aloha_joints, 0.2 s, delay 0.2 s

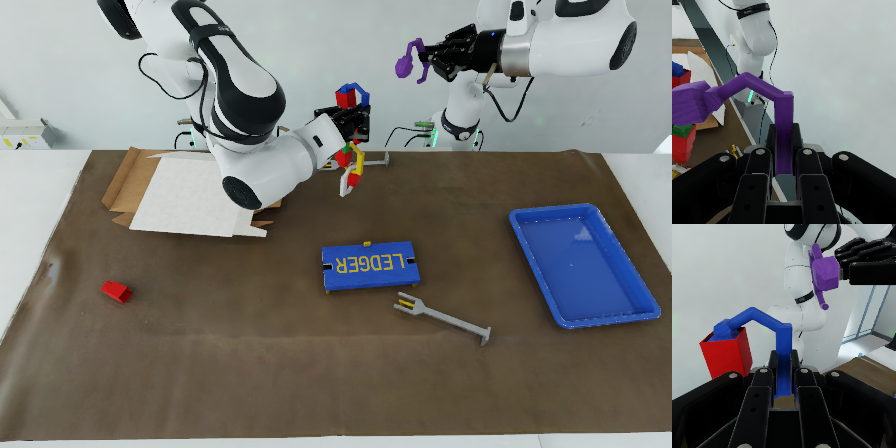R joints -9 24 38 -92 61 77 -121, 377 35 344, -78 62 -13, 60 79 12, 14. L joints -25 -21 15 -119 -54 67 94, 285 168 415, -57 -72 -39, -82 50 28, 14. Camera 1041 -46 876, -58 3 -82, 2 100 2
[-0.443, -0.367, 0.257, -2.085, -0.950, 1.167, 1.643, 0.16, -0.161, 0.412, 0.667, -1.605, 1.059, 1.343, -2.111, 0.16]

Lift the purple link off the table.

[-0.524, -0.310, 0.255, -2.111, -1.144, 1.186, 1.915, 0.00, -0.161, 0.412, 0.667, -1.605, 1.059, 1.343, -2.111, 0.00]
